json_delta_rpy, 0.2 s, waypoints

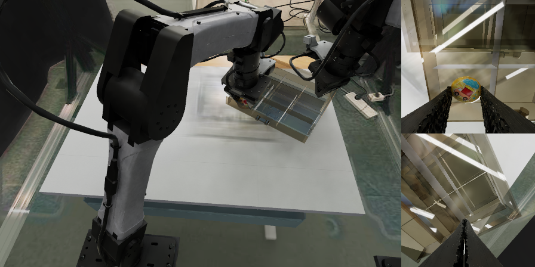R 395 -121 112, 10 5 -99, 42 -91 0, 3. L 379 66 85, 13 -9 -99, -53 -85 0, 42. Camera -55 123 558, 56 9 -82, 9 -99 -5

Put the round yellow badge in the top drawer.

{"right": {"position": {"x": -11.5, "y": -5.6, "z": -27.0}, "rotation": {"roll": -2.0, "pitch": 4.2, "yaw": 0.3}, "grip": 0.02}, "left": {"grip": 0.39}}
